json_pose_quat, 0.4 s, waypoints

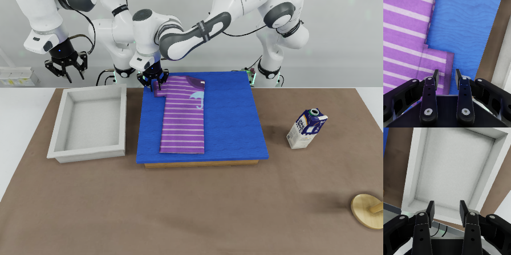R 390 -469 278, 0 0 -100, 41 -91 0, 42. L 286 -200 122, 0 1 -100, 24 -97 -1, 34. Camera 1051 -45 882, -58 1 -81, 0 100 1
{"right": {"position": [0.390, -0.469, 0.278], "rotation": [0.000, -0.978, -0.209, 0.002], "gripper": 0.042}, "left": {"position": [0.286, -0.200, 0.122], "rotation": [0.005, -0.993, -0.119, 0.002], "gripper": 0.034}}

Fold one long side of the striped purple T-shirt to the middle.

{"left": {"position": [0.286, -0.202, 0.116], "rotation": [-0.002, -0.993, -0.120, 0.001]}}
